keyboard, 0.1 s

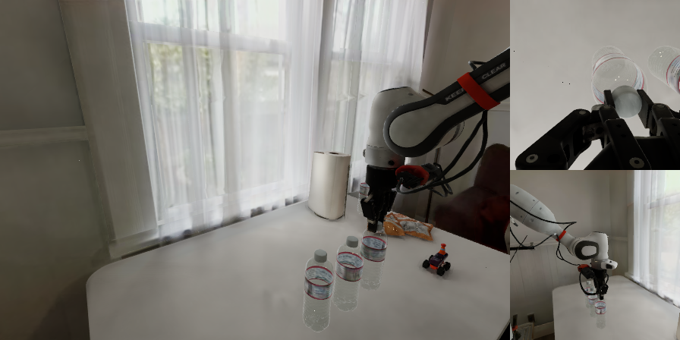R 317 341 591, 0 100 -3, -81 -2 -59, 27. Camera 536, 0 29 96, 100 1 0

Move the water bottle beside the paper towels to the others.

> f3 s1 x27
